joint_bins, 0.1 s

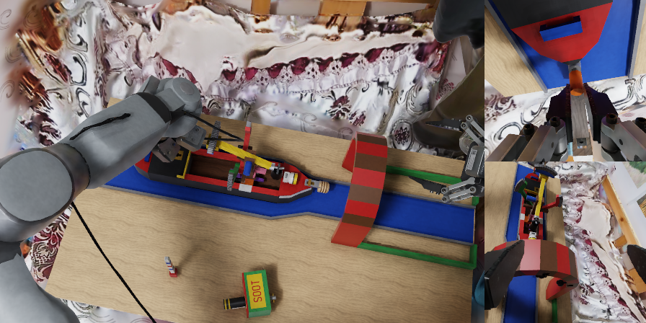R joints 64 5 -91 106 53 -4 -50, 492 -212 470, 46 73 -51, 87 -25 43, 88. L joints -45 -68 111 -72 -15 25 62, 611 321 208, 18 48 -86, -94 34 0, 12. Camera 106 59 1290, 40 1 -92, 3 -100 0

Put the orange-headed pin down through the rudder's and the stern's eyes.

128 128 128 128 128 128 128 227 128 128 128 128 128 128 128 0
